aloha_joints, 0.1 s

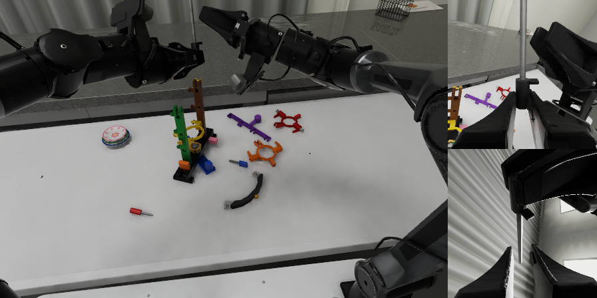R joints 10 86 -59 -59 -65 -91, 349 -49 388, 44 84 31, -82 24 51, 16. L joints -40 76 -67 -53 13 29, 319 -14 333, 65 -71 -26, -61 -69 39, 14. Camera -172 -31 582, 72 -4 -70, -9 -99 -4
[-0.692, 1.331, -1.165, -0.930, 0.224, 0.504, 0.14, 0.174, 1.505, -1.028, -1.025, -1.127, -1.582, 0.16]

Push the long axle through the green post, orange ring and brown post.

[-0.692, 1.331, -1.165, -0.931, 0.224, 0.504, 0.00, 0.211, 1.526, -1.069, -1.013, -1.087, -1.576, 0.16]
